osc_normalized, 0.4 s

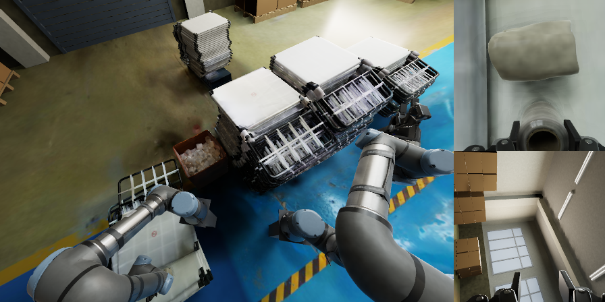R 452 -609 1111, 93 -18 32, -33 0 94, 43. L -423 494 402, -4 -4 -100, -83 -56 5, 47. Camera -116 -2 1587, 49 14 -86, 15 -99 -8

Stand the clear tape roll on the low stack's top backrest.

[0.000, 0.000, 0.000, 0.000, 0.000, 0.000, 0.03, 0.000, 0.000, 0.000, 0.000, 0.000, 0.000, -0.41]
